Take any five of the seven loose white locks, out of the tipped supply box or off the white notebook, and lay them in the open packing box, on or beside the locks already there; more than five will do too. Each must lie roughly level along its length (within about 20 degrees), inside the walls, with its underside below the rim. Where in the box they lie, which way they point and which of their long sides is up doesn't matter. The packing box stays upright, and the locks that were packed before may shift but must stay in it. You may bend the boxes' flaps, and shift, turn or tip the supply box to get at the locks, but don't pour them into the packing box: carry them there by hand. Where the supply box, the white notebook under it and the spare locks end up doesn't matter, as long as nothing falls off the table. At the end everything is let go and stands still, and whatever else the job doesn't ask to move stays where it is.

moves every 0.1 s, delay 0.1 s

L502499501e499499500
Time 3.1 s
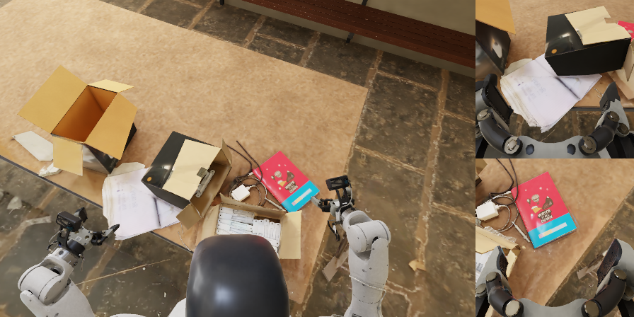C561 R587743348477560577596498530122e603754240 L393732326539524589591501460121e411757219

L507498505501502499500e496498499
L515497510502505498500e491495498
L521498514501506497500e486493497
L528499516501508497500e483491495
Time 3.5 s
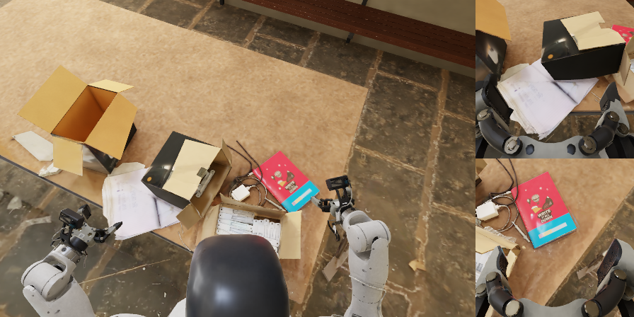C561 R587743348477560577596498530122e603754240 L398730329544521587589499455121e408756219

L534501517501509496500e480488495
L539505517501510495500e478486494
L542511515500510494500e477484495
L544516512498510494500e476482495
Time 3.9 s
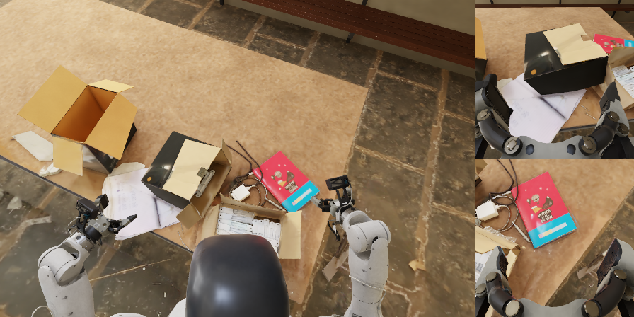C561 R587743348477560577596498530122e603754240 L413730336556514581583495444121e400750217

L545522508497510493500e476480496
L545527503497509493500e476479497
L542533497496508493500e477478497
L539536492495508494500e478478499
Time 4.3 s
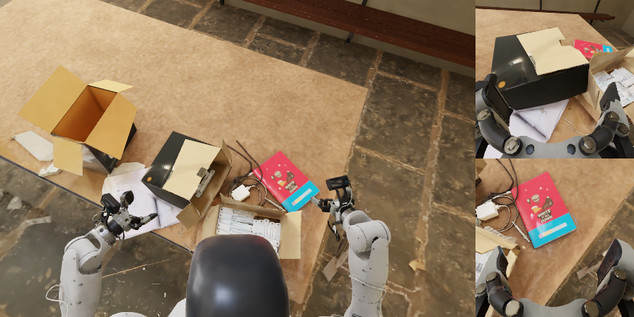C561 R587743348477560577596498530122e603754240 L428737339566509575575486435121e392744216

L534538488494507495500e479478500
L530537484494505495500e481478501
L525537480494504495500e483479501
L520535478495504496500e486481501
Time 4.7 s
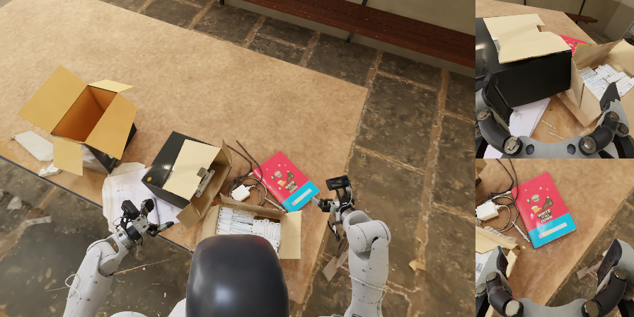C561 R587743348477560577596498530122e603754240 L442751333573507568567475430121e383734216

L514530479495503497500e488484502
L510524482496502498500e491487502
L507518485497501499500e493490502
L504512491e496494501
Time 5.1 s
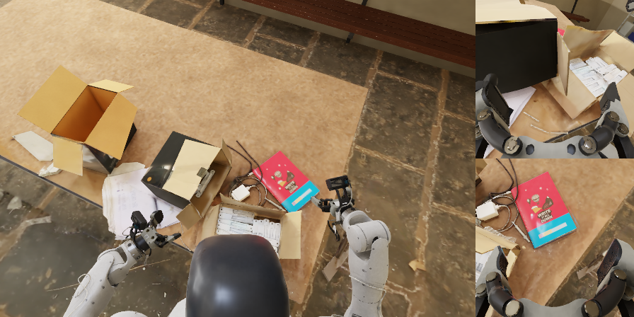C561 R587743348477560577596498530122e603754240 L446761327575507566564469430121e380729216

L501506496e498498501
hold
hold
hold
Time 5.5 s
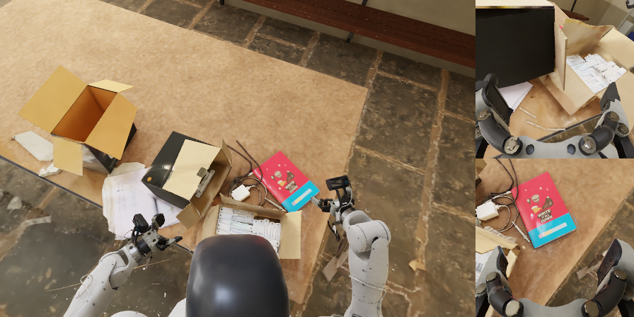C561 R587743348477560577596498530122e603754240 L447762326575508565564469430121e379728216

hold
L508502506500500499476
L516502512500500499476
L525502521500500500460
L530502526500500500460
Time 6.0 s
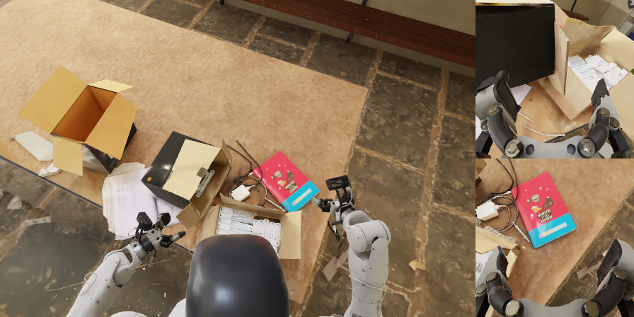C561 R587743348477560577596498530122e603754240 L451763329575508565564468430095e381732219

L528500523501501499460
L523499519501501499460
L512499512500500499460
L504498505500500499460
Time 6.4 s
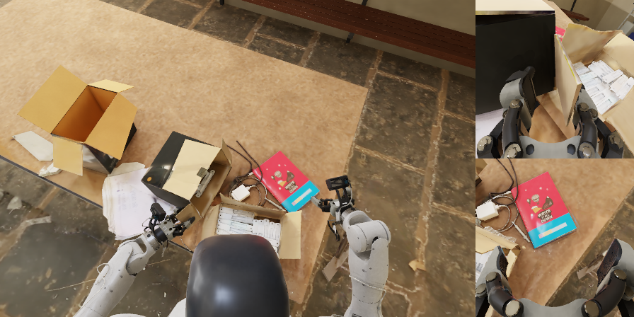C561 R587743348477560577596498530122e603754240 L461764337576508565563468430029e385740226

L500500501500500500471
L500500500500500500487
hold
hold
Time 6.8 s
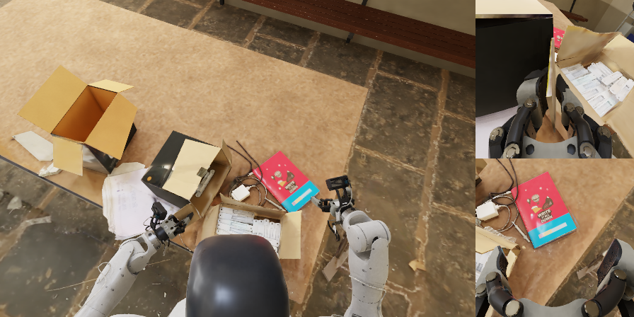C561 R587743348477560577596498530122e603754240 L461764337576507565563467430003e386741227

hold
L496500506501500506498
L493499510502500512498
L488499515503500517498
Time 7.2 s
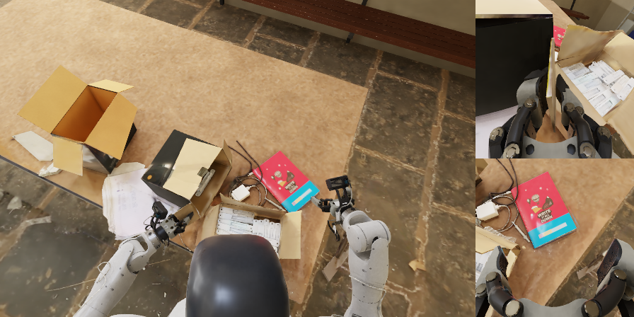C561 R587743348477560577596498530122e603754240 L460764338576511564564471429003e385740228

L488497516504500519498
L483491524500501515498
L478487530496502510498
L471488535495501508498
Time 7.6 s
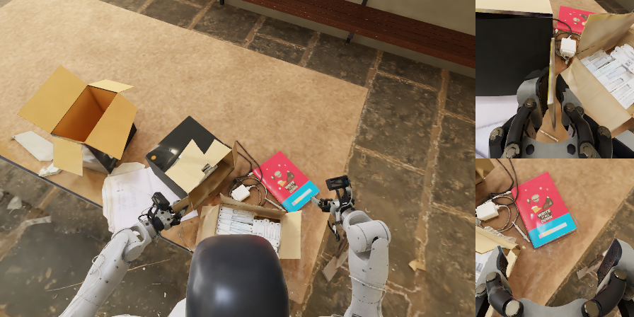C561 R587743348477560577596498530122e603754240 L453763348571530563569486429003e381736235

L470490535496501508498
L469495534497502508498
L468498534497502507498
L467499533498501506498
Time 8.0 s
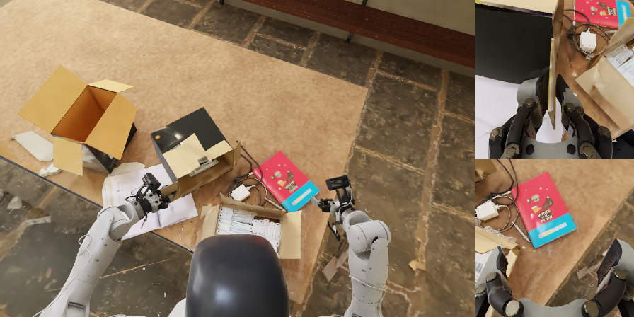C561 R587743348477560577596498530122e603754240 L440761362569541560569489428003e381733247

L467499531498501506498
L463499528499501507498
L461498526500501507498
L460501510501501506498
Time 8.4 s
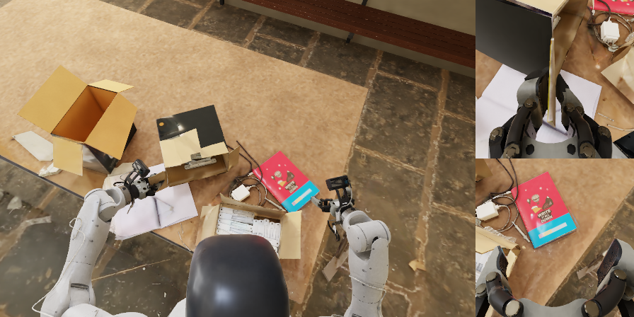C561 R587743348477560577596498530122e603754240 L426762372566548557568494427003e381730256

L460502495502501506498
L474510477508501506498e481486472
L488517465514501507498e478486456
L504525457514503507498
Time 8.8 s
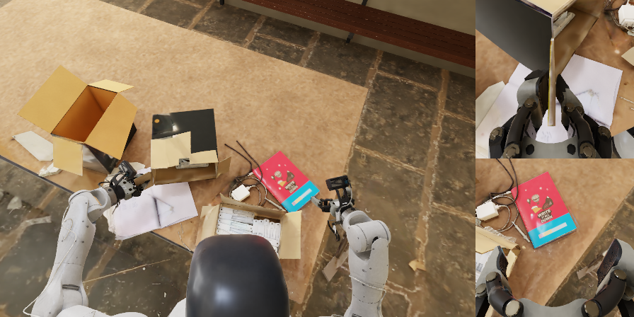C561 R587743348477560577596498530122e603754240 L416764366562545564568509427003e378726250

L507527458513502507498
L507528465514501507498
L507529472516500507498
L506526479514499505498
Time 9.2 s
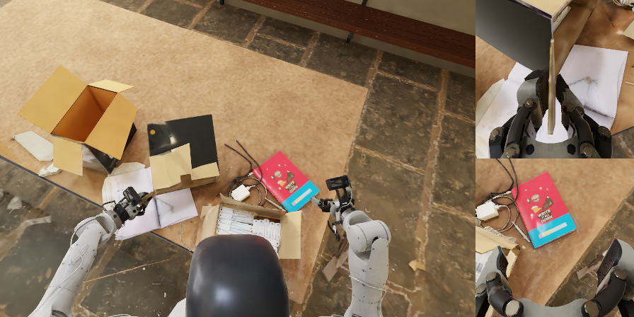C561 R587743348477560577596498530122e603754240 L418773354558535574565534432003e375725236

L506523482511499504498
L505513489506500502498
L504506494
hold
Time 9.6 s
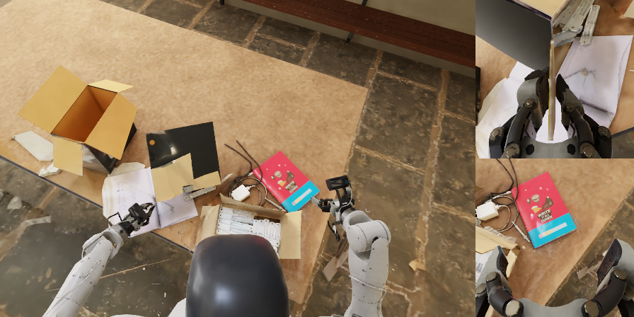C561 R587743348477560577596498530122e603754240 L420780349556530577564543437003e376727231

hold
hold
hold
hold
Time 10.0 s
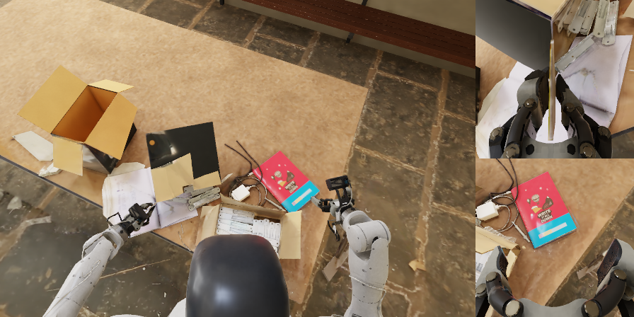C561 R587743348477560577596498530122e603754240 L420780349556530577564543437003e376728232

L500501509501499499498
L500502518503498498498
L499502527504497497498
L499503532504496497498
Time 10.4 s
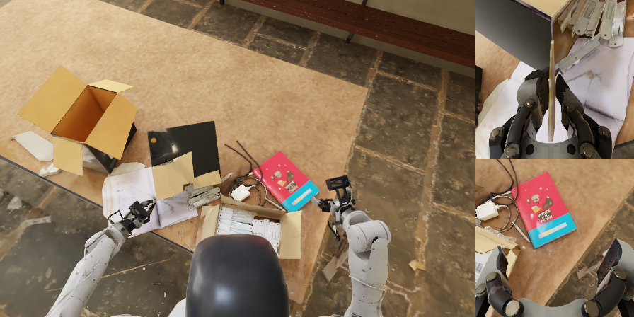C561 R587743348477560577596498530122e603754240 L420781355555526580567544440003e379732235

L499503533504496497498
L499505533504496497498
L499505533504496497498
L499506533504496497498
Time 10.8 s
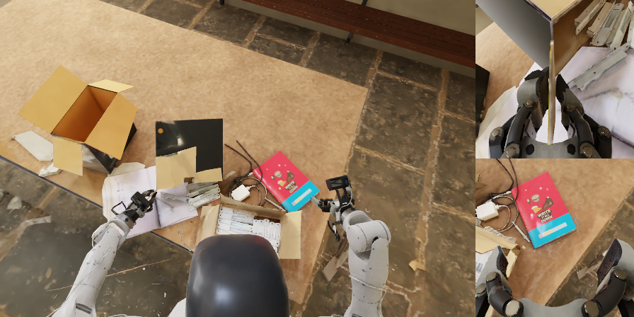C561 R587743348477560577596498530122e603754240 L419782368551518584572544447003e386740245

L498505535503496497498
L498505537502496497498
L498502543502495496498
L497501548501495495498
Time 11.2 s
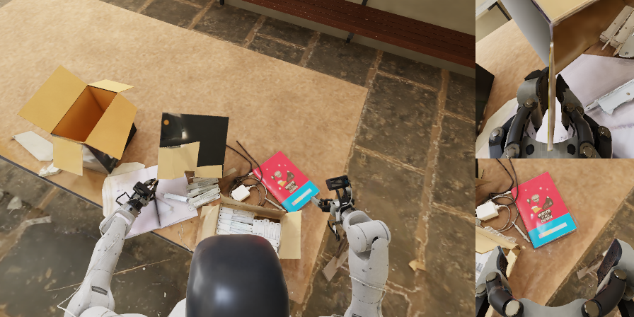C561 R587743348477560577596498530122e603754240 L419783381548511587577542452003e393744255

L497492540489496495498
L496482531478497495498
L496472526478497496497
L496468526479496496498
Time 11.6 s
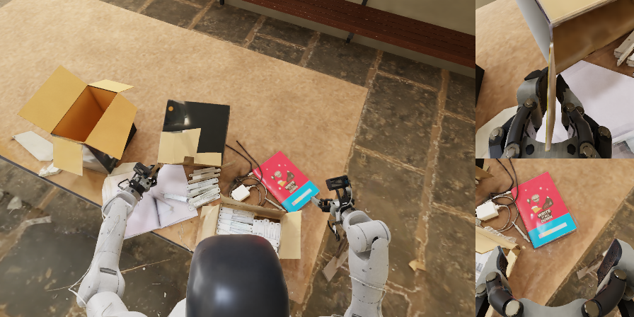C561 R587743348477560577596498530122e603754240 L418779397544529585583523449003e399741270

L497469525478494496498
L498469526478493496498
L500473524480493496498
L500475523481493496498
